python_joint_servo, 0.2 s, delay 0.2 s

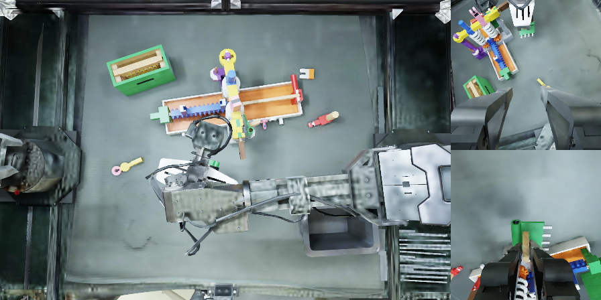R joints 5 37 -35 -11 94 113, -11 38 112, 21 -13 -97, 29 95 -6, 8. L joints -4 -63 32 3 77 20, 11 308 320, 0 -68 -73, -92 29 -27, 32. Camera -5 -7 717, 7 1 -100, 1 -100 0
right.servo_j([0.082, 0.653, -0.604, -0.200, 1.643, 1.975])
right.gripper.move(0.008)
left.servo_j([-0.067, -1.101, 0.556, 0.052, 1.350, 0.341])
left.gripper.move(0.032)

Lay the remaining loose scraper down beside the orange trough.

right.servo_j([0.105, 0.697, -0.558, -0.201, 1.585, 1.972])
right.gripper.move(0.000)
